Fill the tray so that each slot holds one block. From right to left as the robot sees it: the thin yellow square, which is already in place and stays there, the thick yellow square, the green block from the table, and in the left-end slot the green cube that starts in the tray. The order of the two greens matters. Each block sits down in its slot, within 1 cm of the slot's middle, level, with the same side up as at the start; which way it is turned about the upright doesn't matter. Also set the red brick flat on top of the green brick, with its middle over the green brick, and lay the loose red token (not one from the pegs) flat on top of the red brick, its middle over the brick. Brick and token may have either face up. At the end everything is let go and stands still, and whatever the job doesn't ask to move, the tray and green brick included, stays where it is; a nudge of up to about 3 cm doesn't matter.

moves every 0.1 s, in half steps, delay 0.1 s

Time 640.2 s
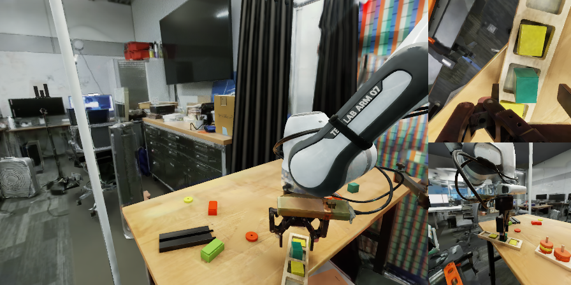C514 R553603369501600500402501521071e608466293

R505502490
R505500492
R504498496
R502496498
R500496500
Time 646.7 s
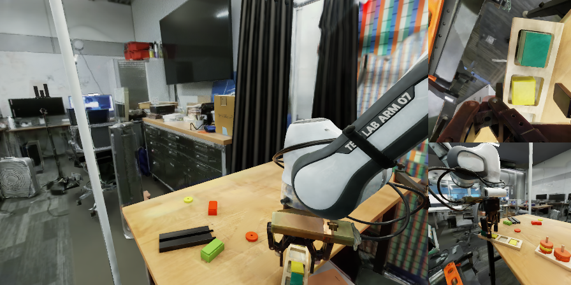C514 R548605355499600499405500531063e610468284

R510500505502494498500
R508500505
R506500502
hold
hold
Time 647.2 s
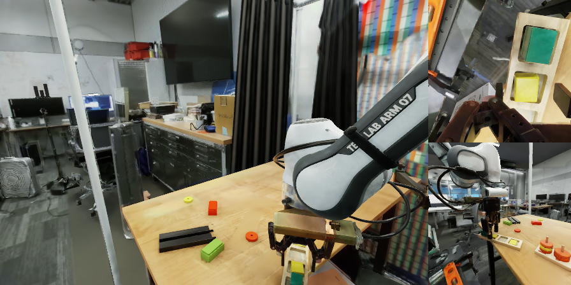C514 R550605356500600500404500529063e610468284

hold
hold
hold
R498500498500500500460
R498500498500500500460
R498500498500500500460
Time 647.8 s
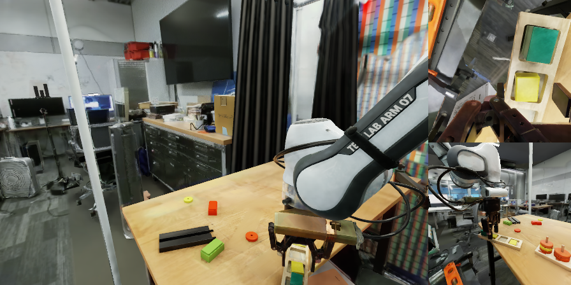C514 R550605356500600500404500528056e610468284

R500500498500500500460
R500500500500502500460
R500500500500502500468
R500490500500502500475
R502478498500502500475
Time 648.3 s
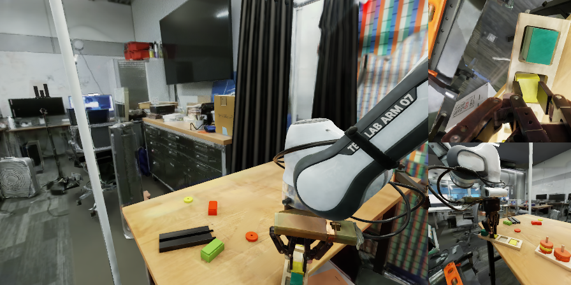C514 R550605355500600500404500528026e611468284

R502460500500502500475
R502444502
R510452525498510500490
R516466550498516500490
R523492564496522498490e454490524
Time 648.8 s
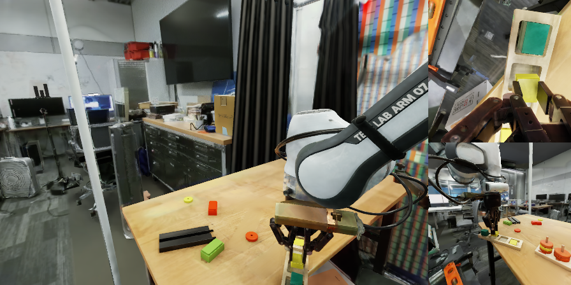C514 R550600358499600501405498530026e613469280

R526514572494526496490e435480555
R516520554494520496490
R501524536494512498490
R491518517494506498490
R487510511
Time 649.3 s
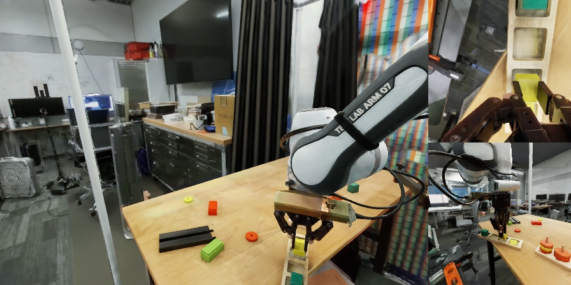C514 R555601367499600501409499540026e608468284

R489504509
R491500509
R493500509
R493500509
R493500507
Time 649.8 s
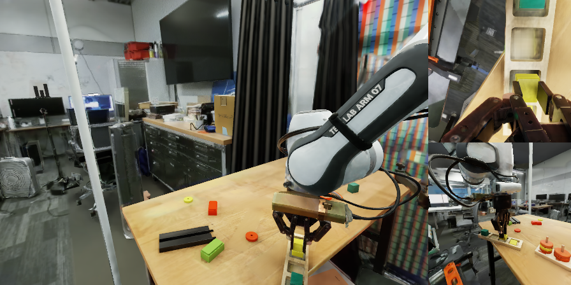C514 R554602367499600500409499540026e607467286

R496500504
hold
hold
hold
R502498496
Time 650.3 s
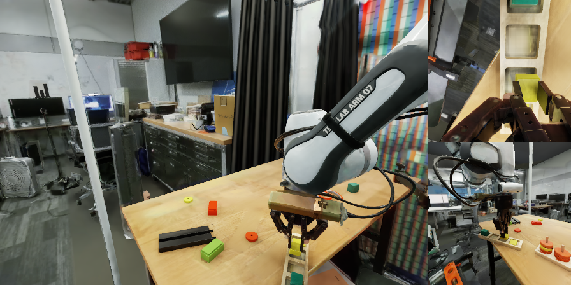C514 R553602368500600500409500541026e605467288

R502498496
R502498496
R502498496
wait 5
R500504496
R503510492498500498490
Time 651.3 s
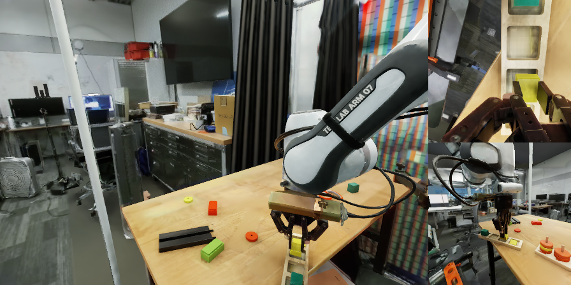C514 R553602368500600499409500542026e605467288

R505516488494500498490
R505520484494500498490
R503522490
R502520494
R500518496496500500532
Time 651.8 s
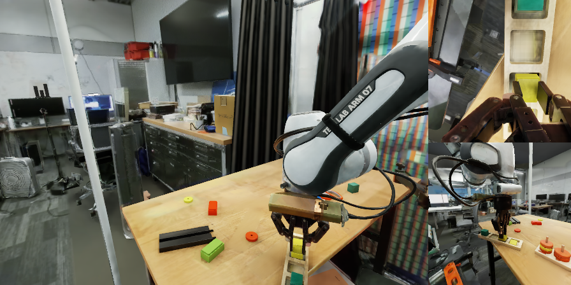C514 R554603367501600497409502541026e605467288

R500516498498500500532
R500502500498500500540
R500490500500500500540
R513450513500504500540
R526410526500506502537
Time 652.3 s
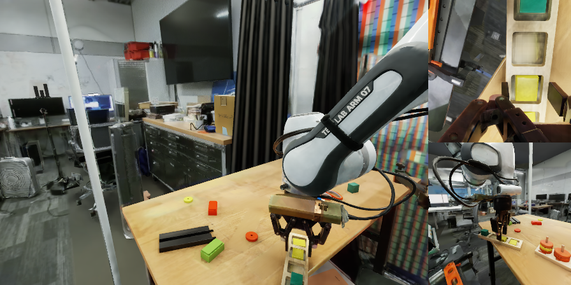C514 R554602366502600496409504541059e605467287

R561396563502516502529
R592400594504524502520
R619436616504530502511
R630470625500532504500
R632496628498532504500
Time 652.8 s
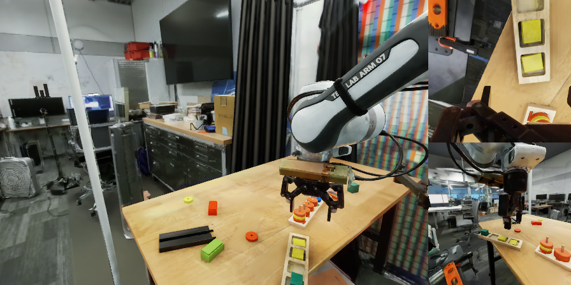C514 R568587380502600499416503555088e607469281

R629510631496530504500
R625516637496530504500
R624520647498530506500
R624522651499530506500
R625526655499532506500
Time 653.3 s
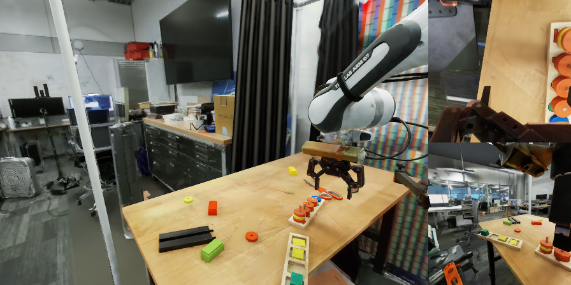C514 R594584402502600498432503573088e603466295

R625526655500532504500
R627528657500534504500
R627530659502536502500
R629532659502536502500
R629538657500536502500
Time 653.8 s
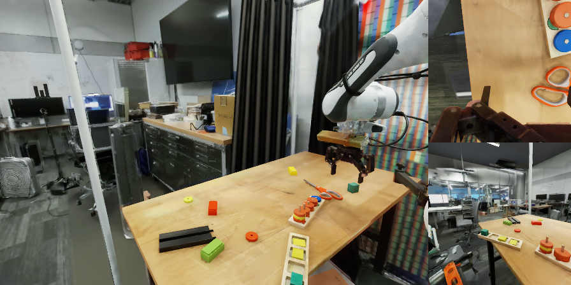C514 R619583426500600499450501587088e608466319

R631546656500536502500
R620572643498534502500
R609596630496530502500
R576616595494520501500
R549626566494512499500
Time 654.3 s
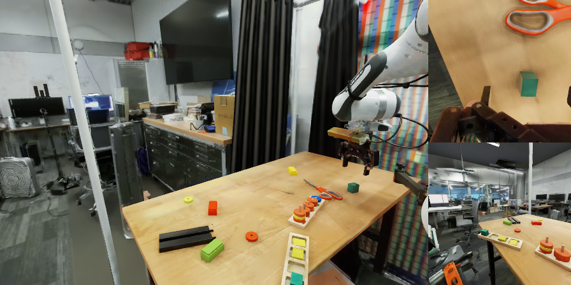C514 R642588450500600501470499595088e616473341

R523606542496506500500
R510580529
R506552523
R505534516
R505528514
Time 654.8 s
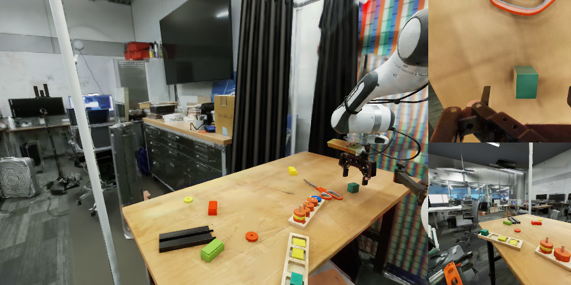C514 R646600455499600498474502597088e620480353

R503528512
R503530510
R503532508
R503530506
R502524504
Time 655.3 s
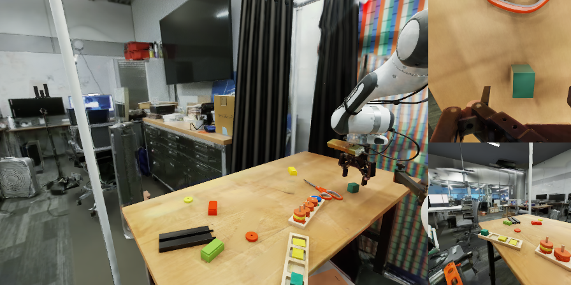C514 R646601456499600499474501597088e620480354

R502512502
hold
R500494500
R500492500
R500494500
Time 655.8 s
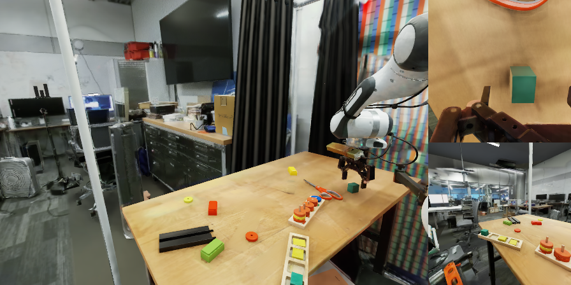C514 R647604457500600499474501596088e620481355

R500494498
R500496496
R498496496
R498496496
R498496496
R498498496
R498498496
R499500494
R499500494
R499500494
R499500494
R499500494
R493500487
R488500481
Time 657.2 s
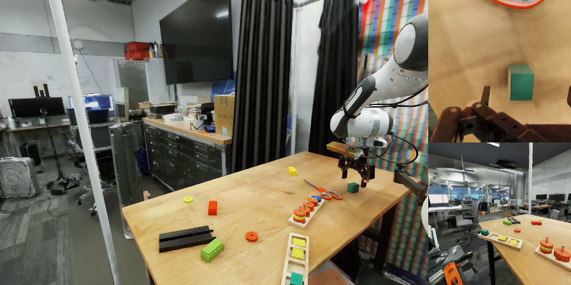C514 R647603457500600500474500597088e620481355

R489500483
R491500487
R496498496
R498500498
hold
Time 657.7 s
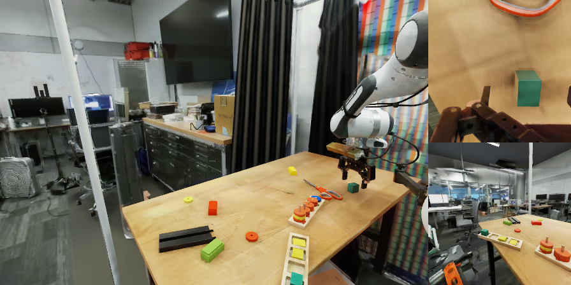C514 R645603455500600499473501596088e620480354

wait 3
R500500504
R500500504502498500460
R500500504502498500460
R500502504502498500460
R500502504502498500460
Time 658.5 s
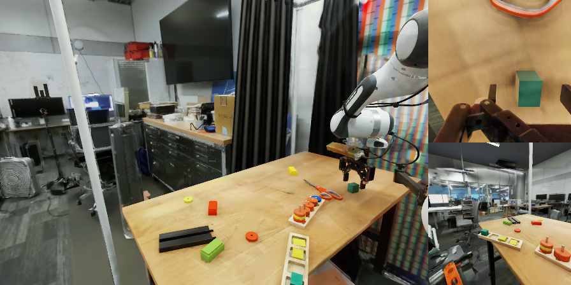C514 R645603455500600499474501596071e620480354

R500502502502498500460
R500502502502498500460
R498502500500498500460
R498500500500498500461
R500490500500498500470
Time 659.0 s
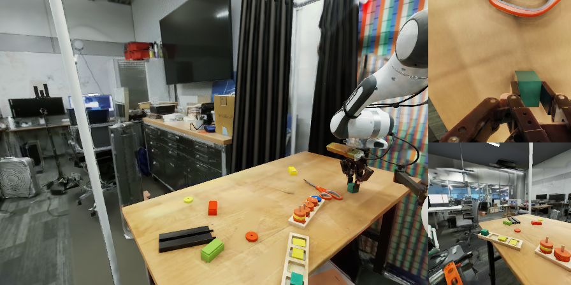C514 R645604455500600500474500596028e620480353

R500478500500500500475
R498438498500498500475
R497400494500498500475
R471380463498492502490
R447370439496486502490
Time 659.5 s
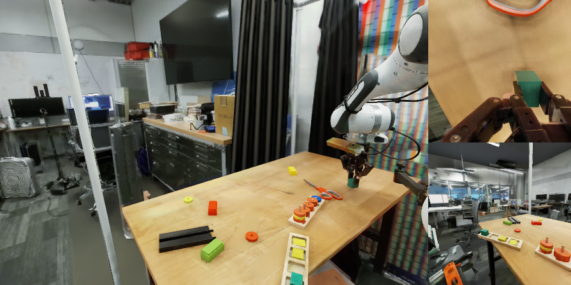C514 R645594455500600502473498596025e618476348

R412404400494476501490
R386442372494470501490
R372476351494468501490
R369492340496466502490
R371496341498466502490
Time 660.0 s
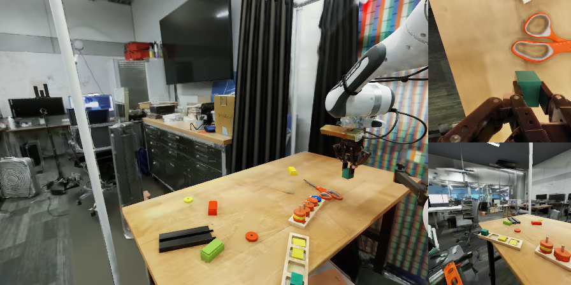C514 R627582440500600500459500591025e611468331

R372494347502466502490
R374490353504466502490
R374490355506466502490
R375488359506466502490
R375488359506466502490e505516344
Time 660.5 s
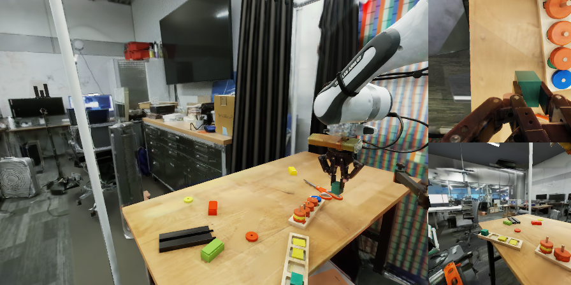C514 R602583412501600497439503579025e605465306

R375486361506466502490e519526347
R375486361504466504490
R373484361504468504490
R375484359502468502490
R373490359502470502490
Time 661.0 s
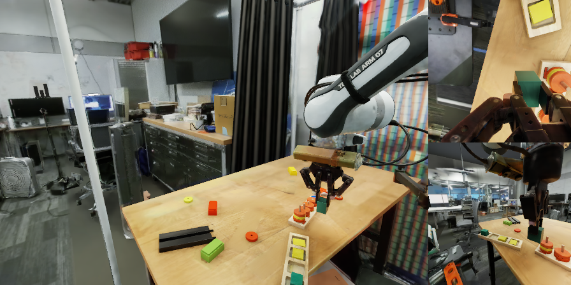C514 R577584387501600499422501562025e608468283

R373498359500470502490
R379516365500472502490
R382532372500474502490
R410546404498482502490
R431554436500488504490
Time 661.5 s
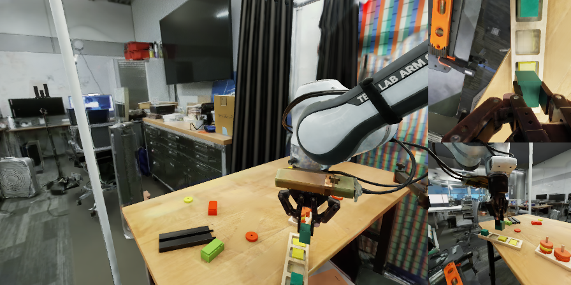C514 R555588362501600500410501544025e616473271

R456556470
R469556487
R474542494496504504490
R474528496496504504490
R472512498496504504490
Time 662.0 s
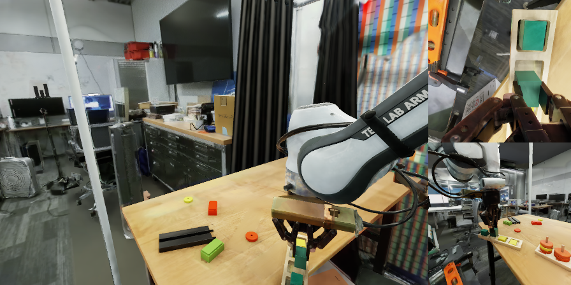C514 R552598356501600501408501539025e615471275

R472502498
R474496498
R474494498
R474492498
R474492498
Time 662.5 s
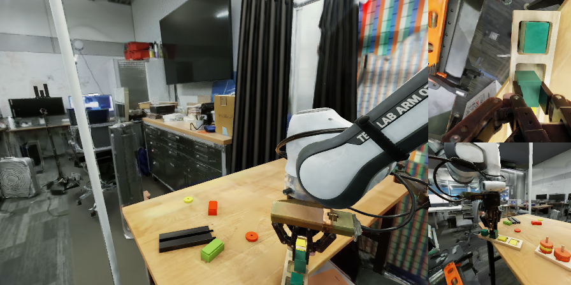C514 R551600356501600501408501540025e614470278

R476492500
R480494500
R486496499
R492500499
hold
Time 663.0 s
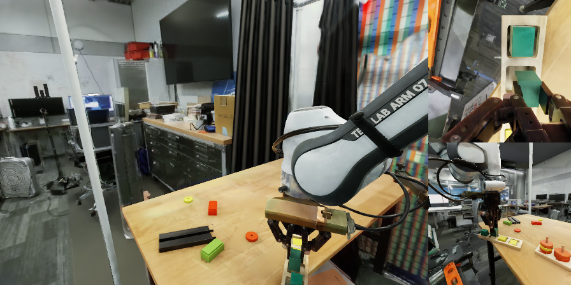C514 R548599356499600500409499541025e613470279

hold
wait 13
R504498500
R504498500
R504498500
R504500500
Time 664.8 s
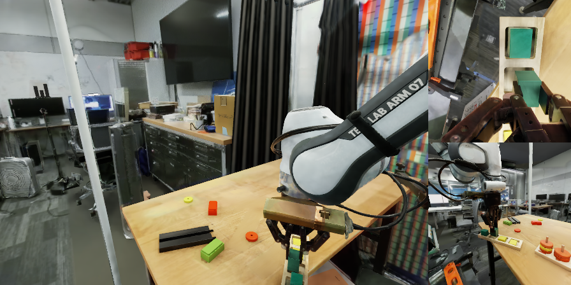C514 R548599356499600500409499541025e613469279

R506500499
R506502499
R506502499
R504500498
hold
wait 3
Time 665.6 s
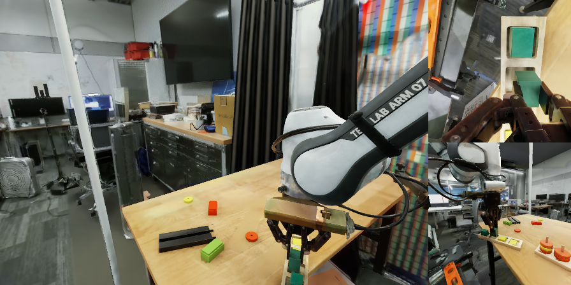C514 R548599356500600500409500541025e613470279

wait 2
R502506498498500498490
R504512494496500498490
R505518490494500496490
R505522488492500495490
R501520492494500498490
R498518496
